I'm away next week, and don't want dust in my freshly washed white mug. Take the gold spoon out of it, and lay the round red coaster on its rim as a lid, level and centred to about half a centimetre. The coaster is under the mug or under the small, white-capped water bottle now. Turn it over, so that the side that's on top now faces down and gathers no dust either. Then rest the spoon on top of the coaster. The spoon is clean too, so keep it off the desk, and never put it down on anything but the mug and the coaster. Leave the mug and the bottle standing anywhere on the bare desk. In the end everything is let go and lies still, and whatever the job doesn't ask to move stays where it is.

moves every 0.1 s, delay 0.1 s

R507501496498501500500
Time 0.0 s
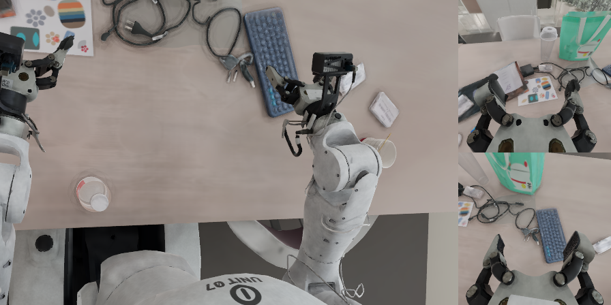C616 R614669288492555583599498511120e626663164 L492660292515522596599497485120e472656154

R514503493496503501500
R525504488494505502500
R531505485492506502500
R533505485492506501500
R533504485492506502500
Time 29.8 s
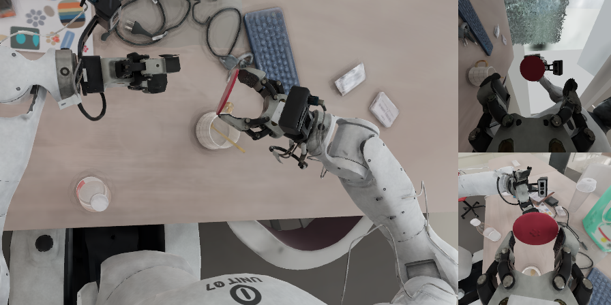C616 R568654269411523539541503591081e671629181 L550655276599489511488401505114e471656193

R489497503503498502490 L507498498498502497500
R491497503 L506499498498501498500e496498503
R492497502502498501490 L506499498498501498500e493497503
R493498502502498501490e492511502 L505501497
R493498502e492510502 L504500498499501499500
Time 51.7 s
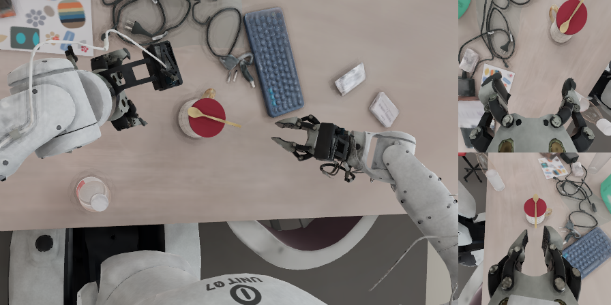C616 R608678252415547522526501597028e681602175 L534678269551583521538500407110e437622213

hold
hold
hold
hold
hold
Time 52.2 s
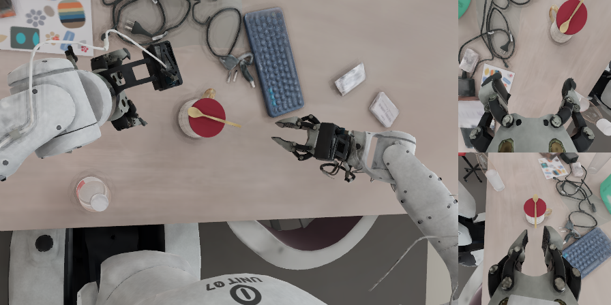C616 R608678252415547522526501597028e681602175 L534678269551583521538500407110e437622213

hold
hold
hold
hold
hold
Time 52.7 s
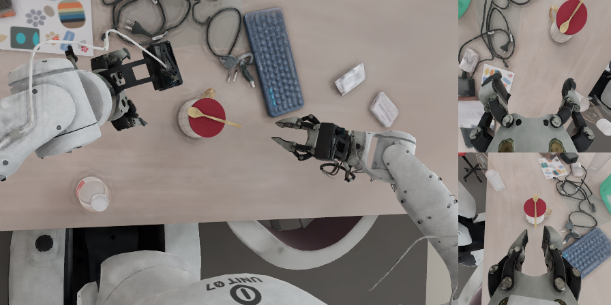C616 R608678252415547522526501597028e681602175 L534678269551583521538500407110e437622213

done
